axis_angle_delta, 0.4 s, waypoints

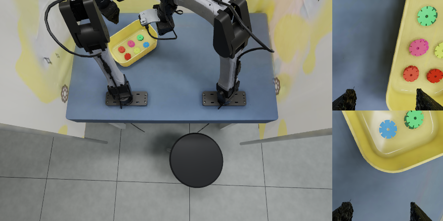R 287 65 142, 11 25 -96, 95 27 18, 53. L 342 284 142, 2 -11 -99, -69 -73 6, 55. Camera -252 3 852, 22 4 -97, 1 -100 -4

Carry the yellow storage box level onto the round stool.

right position: -5.5 6.2 -5.0; rotation: -0.08 0.03 1.00 21.5; gripper: 5.2
left position: -0.9 -0.1 -4.9; rotation: -0.20 0.57 -0.80 11.9; gripper: 5.4
